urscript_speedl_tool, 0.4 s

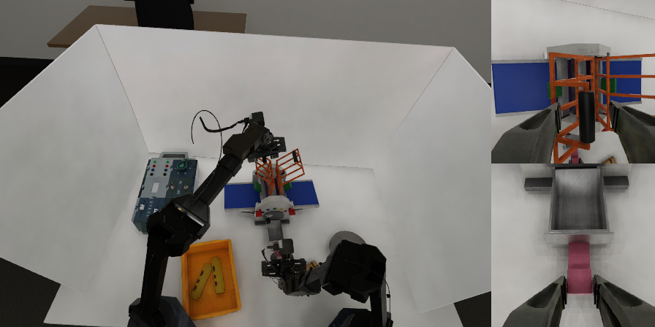R 151 947 318, -5 71 70, 100 0 8, 22. L 83 665 555, 18 92 35, 97 -21 7, 43. Camera 980, 2 78 62, 100 -3 0

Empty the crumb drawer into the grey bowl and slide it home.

speedl(in_tool([-0.003, 0.003, 0.006, 0.00, 0.00, 0.00]), a=5) # right
rq_move(255) # right
speedl(in_tool([0.000, 0.000, 0.000, 0.00, 0.00, 0.00]), a=5) # left
rq_move(95) # left
